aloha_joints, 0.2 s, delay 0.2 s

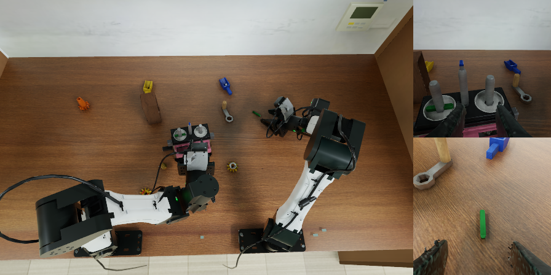R joints -25 124 65 -5 -59 -60, 438 -290 34, 56 69 -46, 77 -63 -1, 52. L joints -71 93 35 39 -68 -18, 262 -23 179, 99 -2 -12, -2 -100 0, 27. Camera -46 -36 878, 43 -2 -90, -2 -100 2
[-1.243, 1.628, 0.610, 0.680, -1.194, -0.310, 0.29, -0.440, 2.170, 1.139, -0.088, -1.037, -1.049, 0.55]

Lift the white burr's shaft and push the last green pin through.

[-1.246, 1.631, 0.610, 0.685, -1.205, -0.317, 0.30, -0.439, 2.174, 1.151, -0.087, -1.052, -1.049, 0.56]
